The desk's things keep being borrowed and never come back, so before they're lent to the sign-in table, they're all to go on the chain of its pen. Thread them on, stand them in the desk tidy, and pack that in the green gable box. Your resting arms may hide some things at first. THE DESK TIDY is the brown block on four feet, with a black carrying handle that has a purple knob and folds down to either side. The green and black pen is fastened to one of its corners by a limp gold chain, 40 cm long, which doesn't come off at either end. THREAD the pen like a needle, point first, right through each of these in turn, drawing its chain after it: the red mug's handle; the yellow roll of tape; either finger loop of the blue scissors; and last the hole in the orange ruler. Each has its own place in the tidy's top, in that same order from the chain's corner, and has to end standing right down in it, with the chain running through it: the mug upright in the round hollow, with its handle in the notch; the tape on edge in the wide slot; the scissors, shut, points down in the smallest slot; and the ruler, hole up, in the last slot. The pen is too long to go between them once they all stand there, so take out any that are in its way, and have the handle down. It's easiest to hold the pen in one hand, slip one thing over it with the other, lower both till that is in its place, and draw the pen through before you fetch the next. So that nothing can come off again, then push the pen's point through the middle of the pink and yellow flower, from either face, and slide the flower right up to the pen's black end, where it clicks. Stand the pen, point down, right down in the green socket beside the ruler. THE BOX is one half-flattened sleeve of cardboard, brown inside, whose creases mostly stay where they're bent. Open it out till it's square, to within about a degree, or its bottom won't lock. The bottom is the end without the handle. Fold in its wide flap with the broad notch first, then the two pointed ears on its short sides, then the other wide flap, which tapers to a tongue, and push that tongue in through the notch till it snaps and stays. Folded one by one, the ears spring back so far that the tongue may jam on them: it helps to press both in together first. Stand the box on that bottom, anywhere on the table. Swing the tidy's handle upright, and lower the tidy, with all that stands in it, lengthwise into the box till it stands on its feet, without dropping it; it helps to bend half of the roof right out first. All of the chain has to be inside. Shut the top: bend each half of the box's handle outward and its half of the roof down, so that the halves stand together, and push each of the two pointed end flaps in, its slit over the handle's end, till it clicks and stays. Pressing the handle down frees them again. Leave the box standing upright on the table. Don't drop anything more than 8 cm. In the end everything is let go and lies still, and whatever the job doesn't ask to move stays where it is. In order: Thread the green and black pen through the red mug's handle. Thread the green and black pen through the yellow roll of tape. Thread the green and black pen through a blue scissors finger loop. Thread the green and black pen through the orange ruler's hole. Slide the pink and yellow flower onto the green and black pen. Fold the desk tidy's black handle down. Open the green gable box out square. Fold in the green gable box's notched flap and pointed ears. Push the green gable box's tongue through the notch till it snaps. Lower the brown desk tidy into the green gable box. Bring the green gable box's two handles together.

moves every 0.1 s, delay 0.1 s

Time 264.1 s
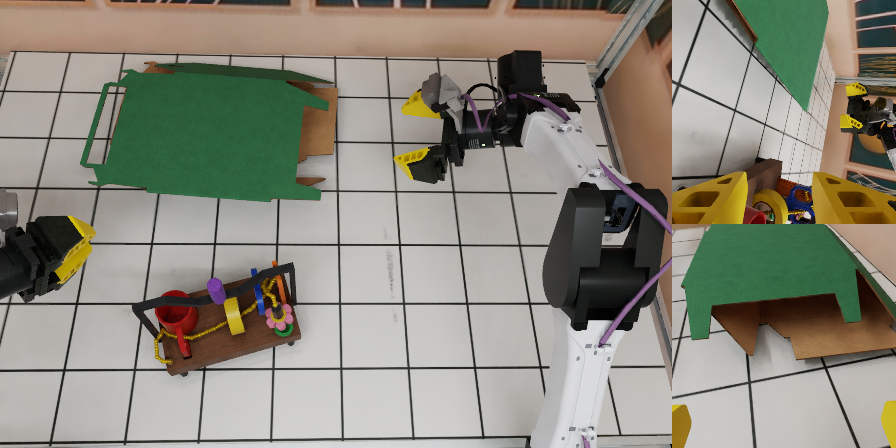C563 R532681380409538517519501598092 L425676333568541560535409522033

L486497534517501484500
L487497532517501485500
L487501532516501485500
L487499534517501486500
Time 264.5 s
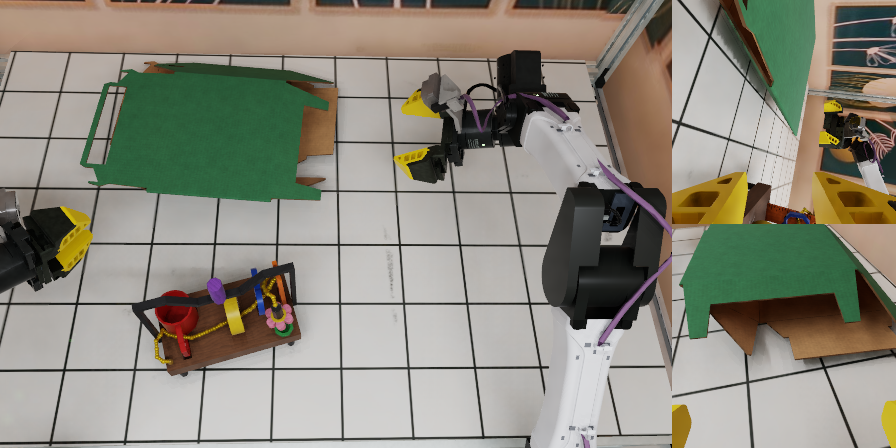C563 R532682380409538517519500598092 L421683342572526564518403519033

L490493527516501490500
L492491524515501492500
R500501498 L493488522516501494500
L495488518514502496500
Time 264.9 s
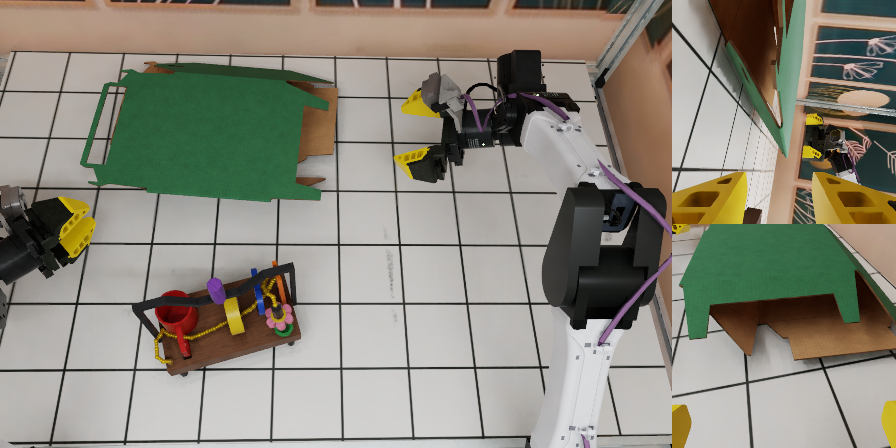C563 R532681380409538517519500598092 L418690350573513567505401515033

L497488518513502498500
L499484517513502500500
L500487516512502501500
L501492513509502500500
